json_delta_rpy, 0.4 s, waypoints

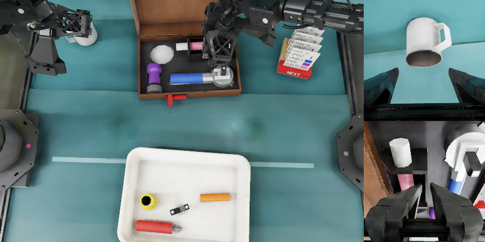R 253 -51 65, -1 26 -97, -100 -5 -1, 11. L 312 289 102, 50 -7 -87, 14 99 1, 69. Camera -159 -11 792, 30 3 -95, 2 -100 -2

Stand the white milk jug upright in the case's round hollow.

{"right": {"position": {"x": -1.0, "y": -14.0, "z": 46.3}, "rotation": {"roll": -0.3, "pitch": 0.2, "yaw": 0.3}, "grip": 0.16}, "left": {"position": {"x": 0.0, "y": 0.0, "z": 0.2}, "rotation": {"roll": 0.0, "pitch": -0.1, "yaw": 0.0}}}
